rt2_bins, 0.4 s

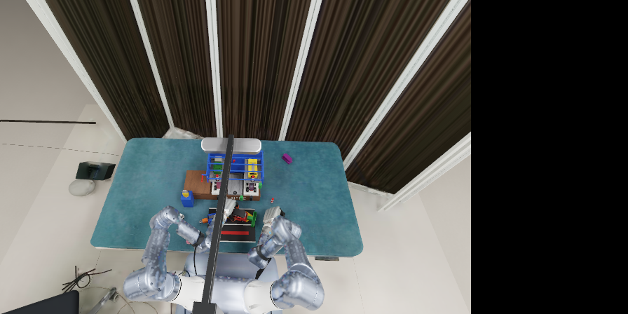R 371 -238 12, 0 -26 -97, 100 2 0, 74, tips -27 83 123, -39 143 135, -34 77 77, -48 82 64, -65 80 58. L 390 -14 37, -7 -48 -87, 99 -17 1, 41, tips -5 95 120, 12 127 148, 13 82 72, 32 78 72, 49 80 66. Camera -93 -35 1273, 56 3 -82, 5 -100 0

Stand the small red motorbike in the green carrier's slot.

0 127 128 127 128 127 127 165 130 135 122 128 119 128 128 128 128 128 128 128 128 128 128 128 128 128 128 128 128 189 128 128 128 128 128 128 128 128 128 128 128 128 128 128 128
